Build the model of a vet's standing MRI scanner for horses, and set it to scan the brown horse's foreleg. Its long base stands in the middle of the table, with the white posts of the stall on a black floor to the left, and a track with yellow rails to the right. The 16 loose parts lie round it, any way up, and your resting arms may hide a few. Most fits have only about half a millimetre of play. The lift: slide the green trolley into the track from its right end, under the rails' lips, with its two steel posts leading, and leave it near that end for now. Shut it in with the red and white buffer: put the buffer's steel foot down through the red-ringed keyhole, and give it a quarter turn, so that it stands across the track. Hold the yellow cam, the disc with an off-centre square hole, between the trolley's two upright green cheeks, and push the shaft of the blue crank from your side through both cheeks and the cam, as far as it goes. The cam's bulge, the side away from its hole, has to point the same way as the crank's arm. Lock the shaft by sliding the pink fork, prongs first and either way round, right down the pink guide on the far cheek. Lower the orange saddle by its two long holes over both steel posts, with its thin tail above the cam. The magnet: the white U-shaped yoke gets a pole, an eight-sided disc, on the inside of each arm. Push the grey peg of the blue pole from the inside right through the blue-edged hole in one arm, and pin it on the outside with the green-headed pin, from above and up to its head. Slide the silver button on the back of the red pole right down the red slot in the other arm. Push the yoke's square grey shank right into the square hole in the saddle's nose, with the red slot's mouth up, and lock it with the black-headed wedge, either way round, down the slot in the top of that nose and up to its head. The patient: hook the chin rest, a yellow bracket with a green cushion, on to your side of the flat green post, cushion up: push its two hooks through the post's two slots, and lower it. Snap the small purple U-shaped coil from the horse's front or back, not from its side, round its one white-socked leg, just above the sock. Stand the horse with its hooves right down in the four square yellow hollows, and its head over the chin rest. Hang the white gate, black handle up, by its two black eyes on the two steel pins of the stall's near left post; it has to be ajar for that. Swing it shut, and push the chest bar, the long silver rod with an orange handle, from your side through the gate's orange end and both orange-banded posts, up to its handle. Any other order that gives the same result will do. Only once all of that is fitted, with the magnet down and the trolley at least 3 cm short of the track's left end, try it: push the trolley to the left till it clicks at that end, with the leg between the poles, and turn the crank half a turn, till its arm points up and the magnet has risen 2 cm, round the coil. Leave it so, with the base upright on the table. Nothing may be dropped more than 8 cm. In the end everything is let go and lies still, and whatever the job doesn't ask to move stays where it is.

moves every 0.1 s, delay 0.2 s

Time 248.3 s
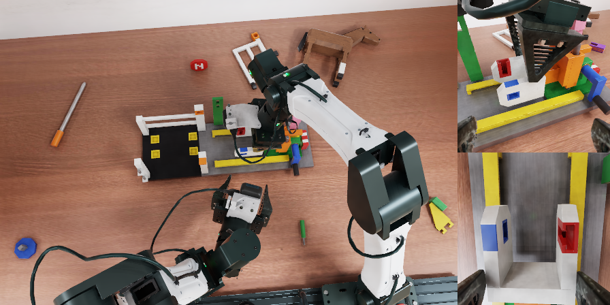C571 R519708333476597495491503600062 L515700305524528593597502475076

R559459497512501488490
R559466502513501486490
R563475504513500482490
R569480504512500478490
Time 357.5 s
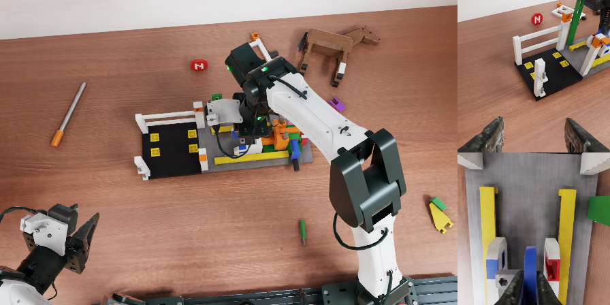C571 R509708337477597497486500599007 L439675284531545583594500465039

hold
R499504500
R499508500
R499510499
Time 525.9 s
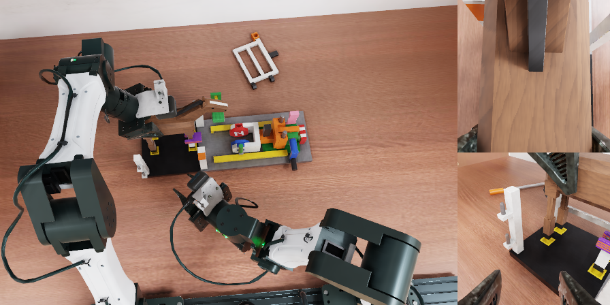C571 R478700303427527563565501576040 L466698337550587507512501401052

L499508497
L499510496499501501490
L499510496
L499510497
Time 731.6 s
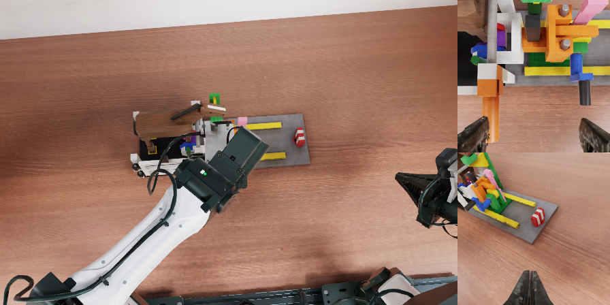C571 R585676303437548561576522561000 L497687311496587549600501506059

R495503521485495504500 L468487487494514498500
R493505523485495503500 L469492485493515498500
R492506523485495502500 L469495484493516498500
R489507523485496502500 L469501481493518497500
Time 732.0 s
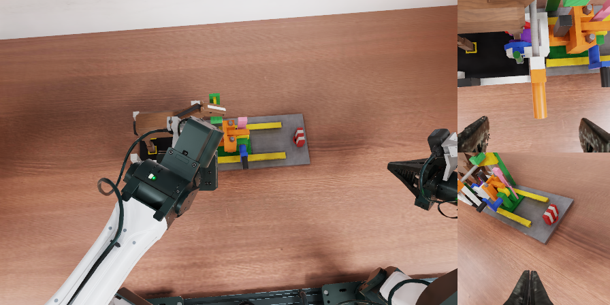C571 R583678309429551548569537562000 L484680307502589545600498500059

R488508524485496501500 L469505479493519495500
R486509524484496501500 L470510476493520495500
R484511525484496500500 L473516473494522493500
R481513526483496499500 L475519472496524490500
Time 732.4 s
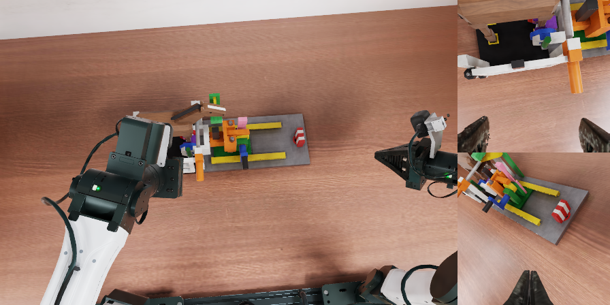C571 R578682316424554535563550559000 L470676302509591540599494492059

R481513524484496499500 L480518473498523489500
R478515524484496498500 L487515477503523487500
R475517524484496497500 L491513480507521486500
R475516523485497496500 L493512483509519486500
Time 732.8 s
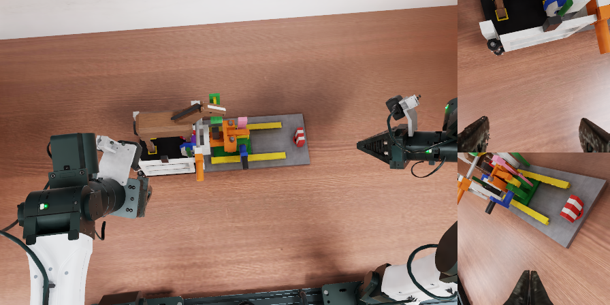C571 R571687322421558520558562553000 L458679294520592535597486481059

R473518521486497495500 L496509487512517487500
R471519521486497495500 L498506491515515488500
R469521520485497495500 L498504492517513489500
R468522518486498494500 L498502494518510491500
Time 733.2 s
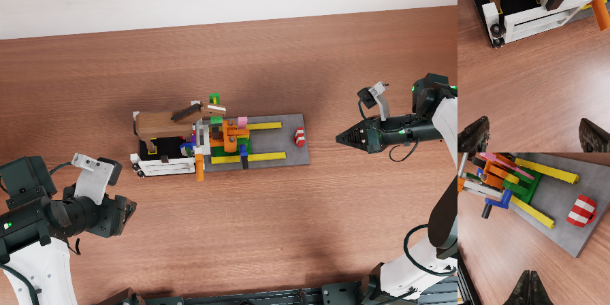C571 R561693328421561505556569545000 L452681288533586539593478470059

R467522516487498493500 L498500496519508492500
R466522515487498493500 L498499496520507493500
R465523513488498492500 L497498497520505494500
R465524511489498492500 L497497498521504495500
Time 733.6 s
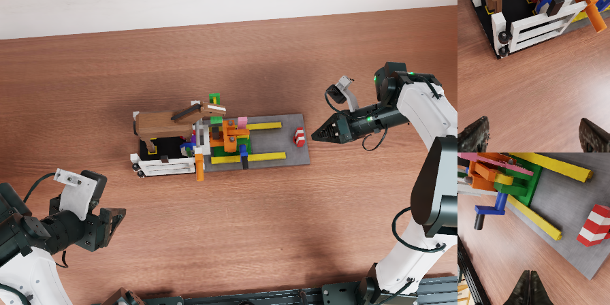C571 R550701332423564491557574536000 L448680286538577551591479463059

R464523510490498492500 L497496499521503496500
R464524508491498491500 L496495500521501498500
R464524506491498491500 L494494500522500499500
R468522505492499491500 L495494500521499499500
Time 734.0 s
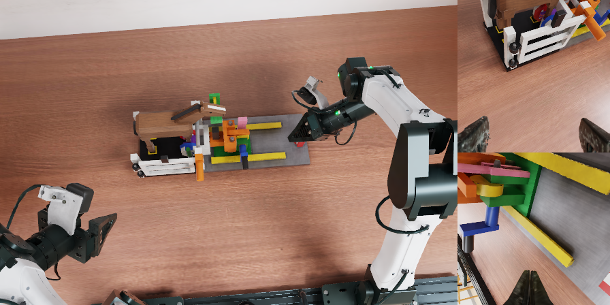C571 R538709333428566480560575528000 L444679285539567563591485461059

R472520505494499492500 L493494500521498501500
R477516505496499493500 L492493500521497502500
R481513505498499494500 L493493500519497502500
R484511505499499495500 L497495501515499500500
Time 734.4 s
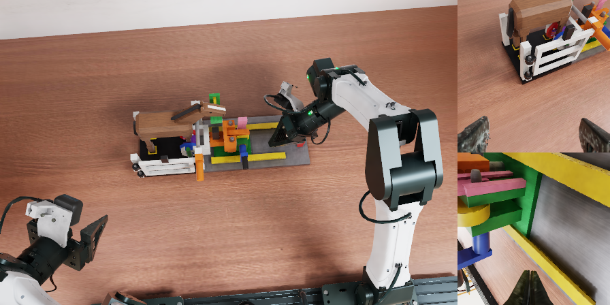C571 R528716332433568471565573522000 L440677284533557575593495463059

R486509505499499495500 L501498502511500499500
R487508505500499496500 L503500503507501497500
R489507504501499496500 L503502502505500496500
R490506504501499497500 L502502502505500496500
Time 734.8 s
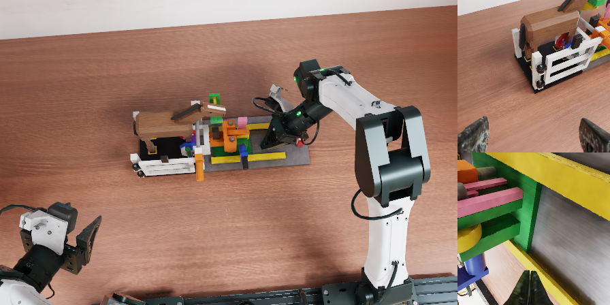C571 R524719332435569468567572519000 L438675283530550581593503464059

R490507504501498497500 L502502502505500496500
R489508504501498497500 L501501502504500497500
R488507504501498496500 L501501501502499497500
R490505505502498497500
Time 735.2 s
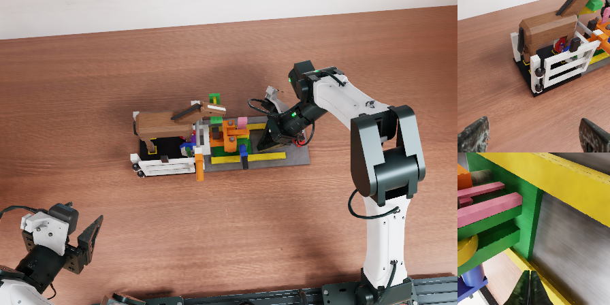C571 R522721331436569466568571518000 L439675284531547583593502464059

R493503506503498497500
R495503506503499498500
R495503506503499498500
R495502505503498498500
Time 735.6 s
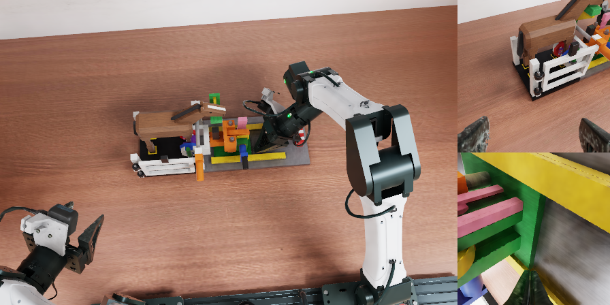C571 R521722331437570465569570517000 L439675284531545584593501464059

R496502504503498498500
R496502504502498498500
R498502503
R499501501
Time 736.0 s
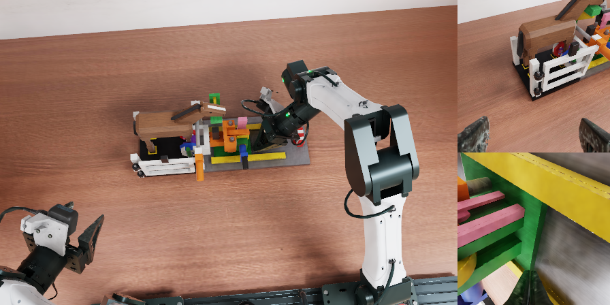C571 R520722332438571466570569519000 L439675284531545584593501464059

hold
hold
hold
R494498499500500502500
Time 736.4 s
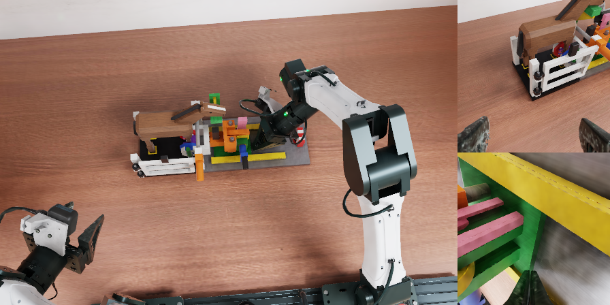C571 R520723332439572466570568520000 L439675284531545584594501465059

R489497499
R487497499
R488495499500500504500
R491494501500500505500
R491494501500501505500
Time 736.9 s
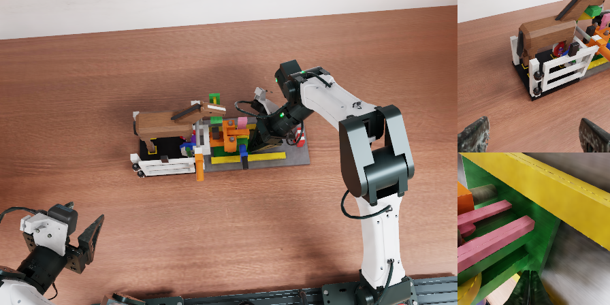C571 R517723331440572465570568521000 L439675284531545584594500465059

R490495501500501504500
R490495501500501504500
R491495500500500504500
R491495500500500504500
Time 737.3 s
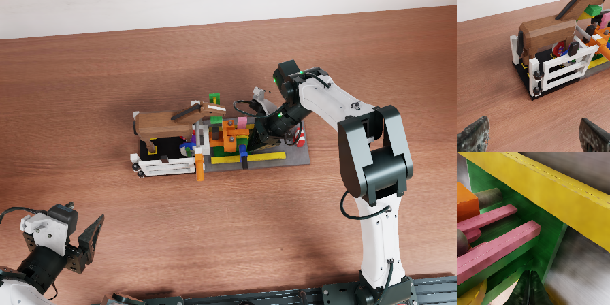C571 R516723332439572466570569521000 L439675284531545583594500465059

R492495500500499504500
R493496500500500503500
R495497500
R497498500500500502500
R499499500500500501500
hold
hold
R499498500
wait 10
R506493503
R513488505500500499500
R517483509
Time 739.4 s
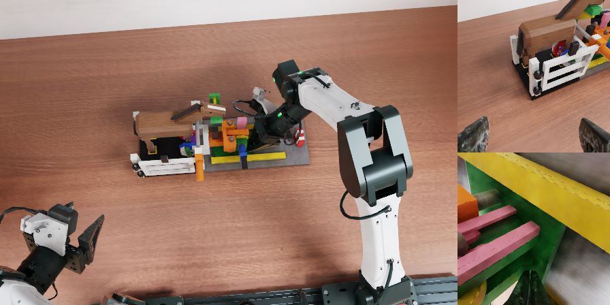C571 R516723332439572466570569520000 L439675284531545583594500465059

R521482512
R519488511
R515495508503501498500
R511499504
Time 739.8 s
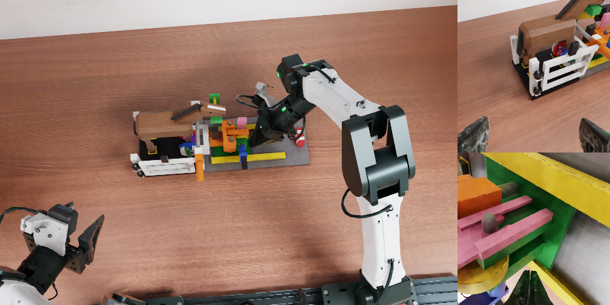C571 R518718333439570465569570519000 L439675284531545583594500465059

R510500502
R510499502
R510500502
R509500502
R508500501
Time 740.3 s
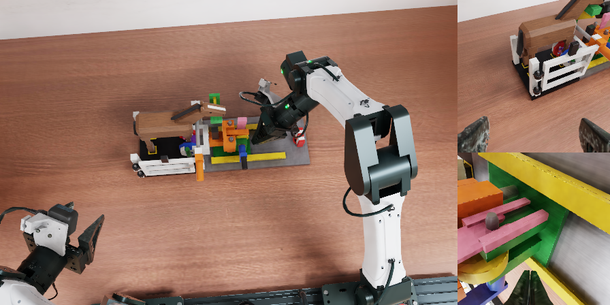C571 R519717334438570465568570520000 L439675284531545583594500465059

R505499500
R503498499
R501498499
R500497500
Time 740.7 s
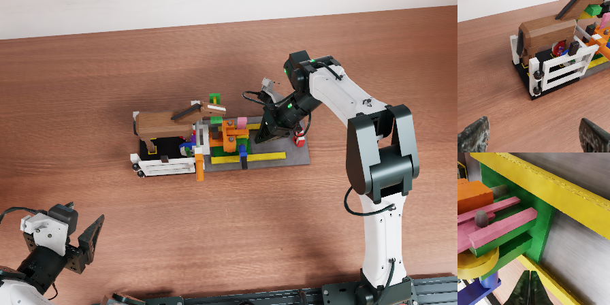C571 R521718335439572466570569520000 L439675284531545583594500465059

R500498499
hold
hold
hold
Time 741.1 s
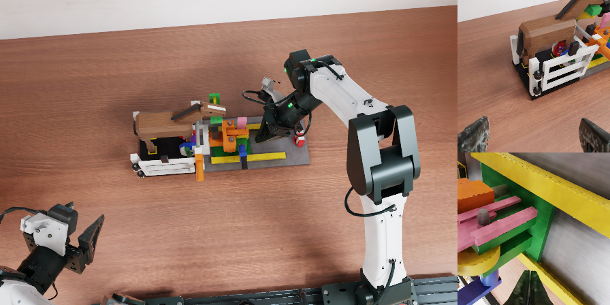C571 R521717335440573467570568521000 L439675284531545583594500465059

hold
hold
hold
hold
hold
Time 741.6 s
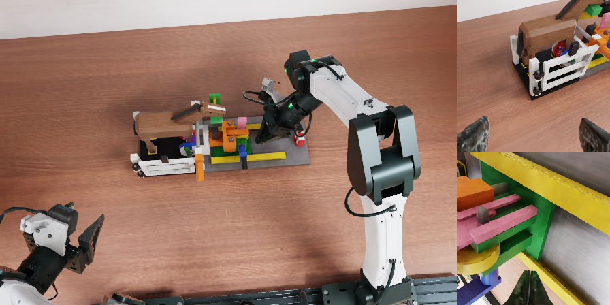C571 R521717334440572466570568520000 L439675284531545583594500465059

R505496501501500501500
R511493502502501502500
R519487503504501504500
R525482504506502505500
R533475503509502507540
R540469502512502509540
R546465499515502511540
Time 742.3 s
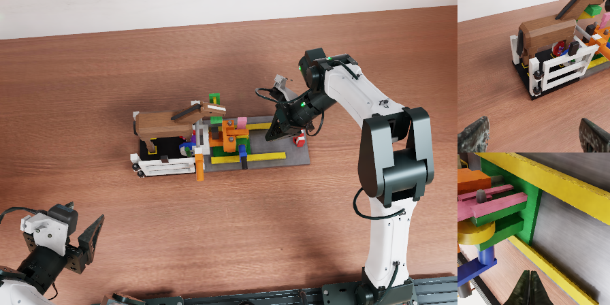C571 R529713335437572471570569521009 L439675284531545583594500465059

R548464497517501511521
R548464492519501511511
R547465489521501510500
R540469486520501508500
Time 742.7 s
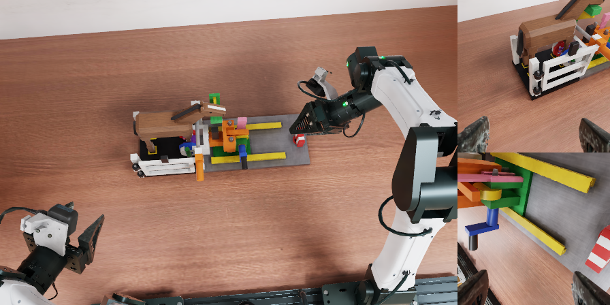C571 R546702335430570486565571527059 L439675284531545583594500465059

R533474486520500507500
R528478485518500506500
R527480483517500505500
R527479482518501504500
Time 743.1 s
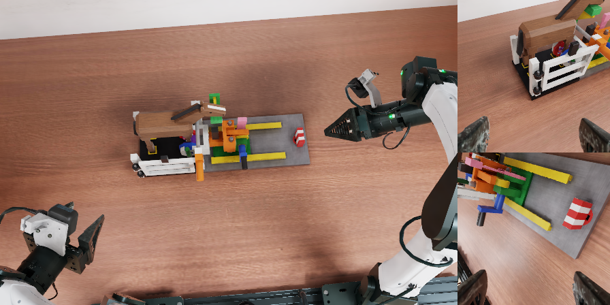C571 R561691331426567503563568538059 L439675284531545583594500465059

R523481484518501503500
R521482482519501502500
R521483479520502502500
R516486483516502502500
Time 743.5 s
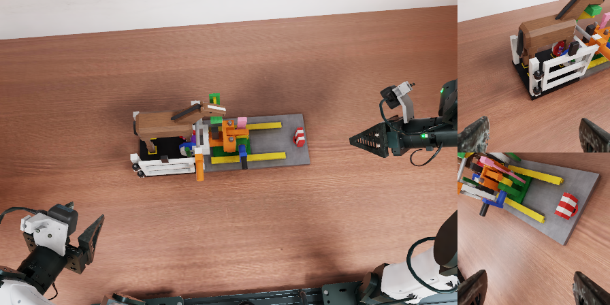C571 R572685325425564518563561547059 L439675284531545583594500465059

R516486481518502500500
R516486477520503499500
R517486473522504496500
R515486474524504495500
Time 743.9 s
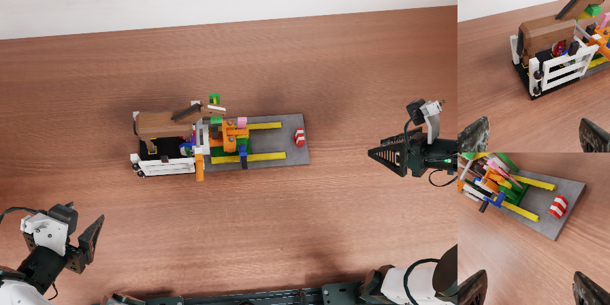C571 R579680317427560533567551554059 L439675284531545583594500465059

R512490476523504493500
R509493479522504493500
R505494487516502495500
R503496489514502495500
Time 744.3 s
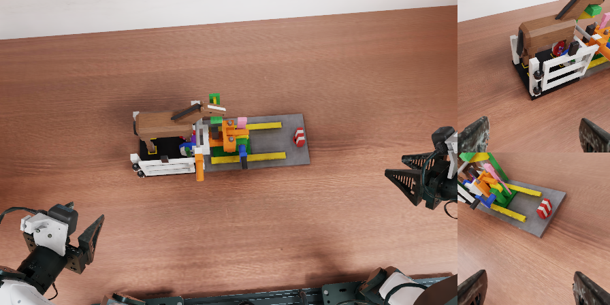C571 R585676307436556552575532557059 L439675284531545583594500465059

R503497490513502496500
R502498490512503496500
R502497494510502497500
R501498495509502498500
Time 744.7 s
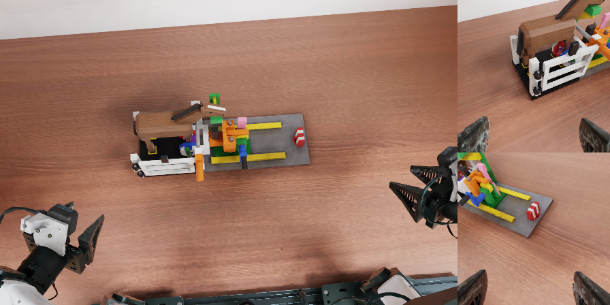C571 R587675301443553563580517558059 L439675284531545583594500465059

R501499495508502498500
R501499495508502498500
R501499495508502497500
R501499495508503497500
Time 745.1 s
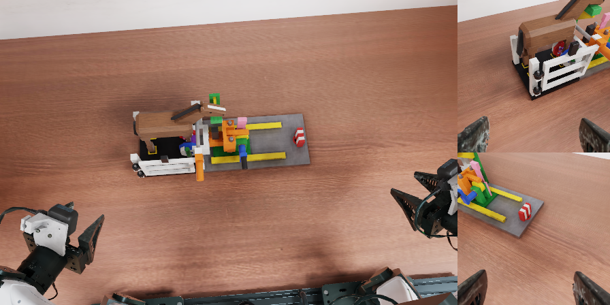C571 R588675298449550569583507556059 L439675284531545583594500465059

R500499498506502499500
R500498500504500502500
R501498502502500504500
R501499503502500504500
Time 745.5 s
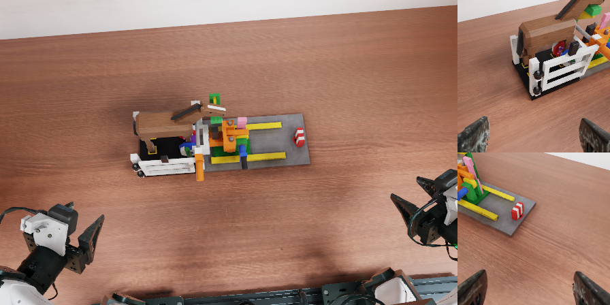C571 R588675296454549574584498554059 L439675284531545583594500465059

R501499503501500504500
R501499503501500505500
R501500502501500504500
R501499502
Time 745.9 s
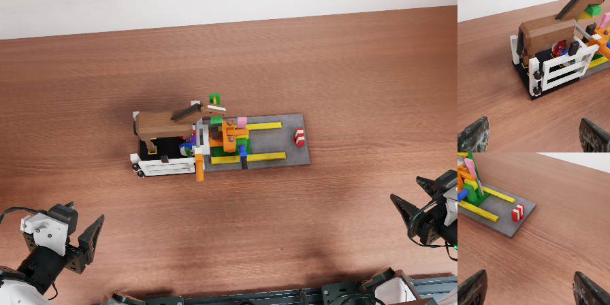C571 R588674296453548574584498554059 L439675284531545583594500465059

hold
hold
hold
hold
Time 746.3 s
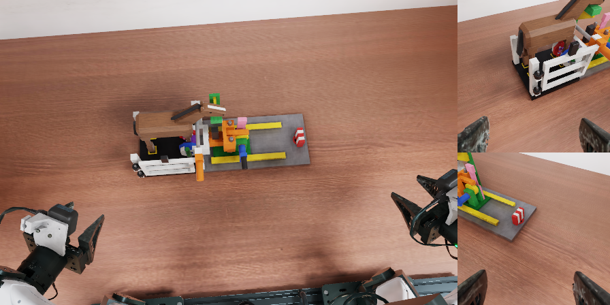C571 R588674297452546575584499554059 L439675284531545583594500465059

hold
hold
hold
hold
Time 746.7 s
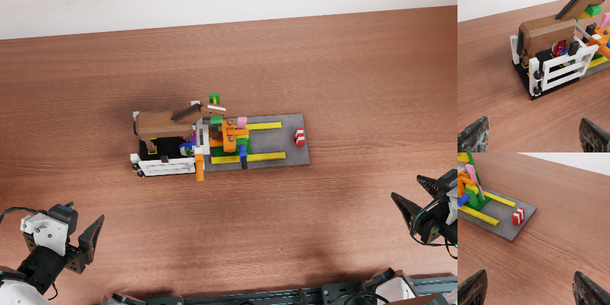C571 R588674297452545575584500554059 L439675284531545583594500465059

hold
hold
hold
hold
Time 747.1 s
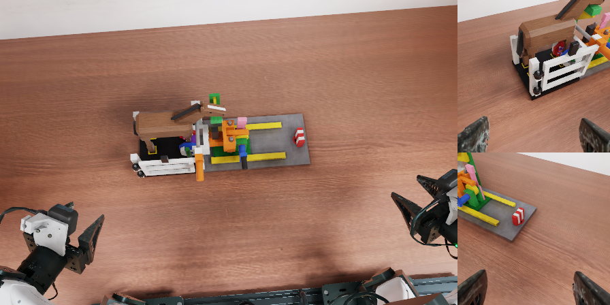C571 R588674297452545575584500554059 L439675284531545583594500465059

hold
hold
hold
hold
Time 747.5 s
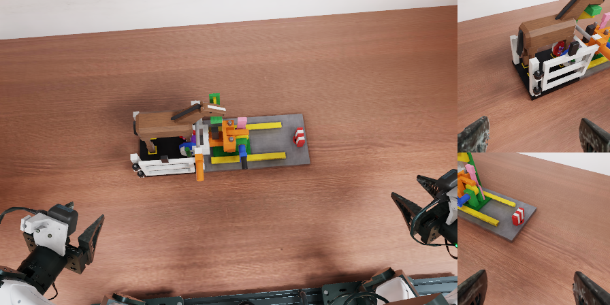C571 R588674297452545575584500554059 L439675284531545583594500465059

done
